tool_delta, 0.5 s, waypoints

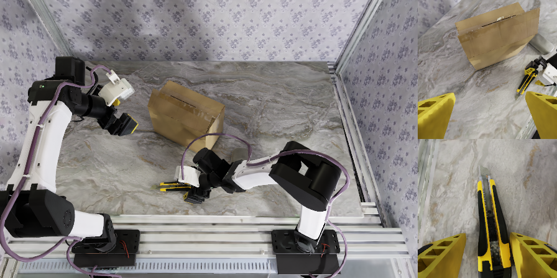R -71 907 340, -66 75 7, 9 -2 100, 57. L -241 659 471, 48 79 38, 64 -2 -77, 92. Camera 923, 0 86 51, 100 0 0

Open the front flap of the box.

R537501444500499500513 L500500500500500500501
